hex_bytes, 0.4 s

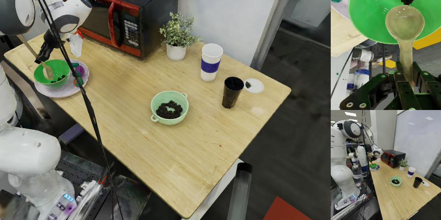R -532 725 826, -70 70 -11, 13 -4 -99, 19. Camera 873, 0 79 61, 100 0 0

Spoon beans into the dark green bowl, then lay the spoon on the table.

80F7FB8007FA804808FFF
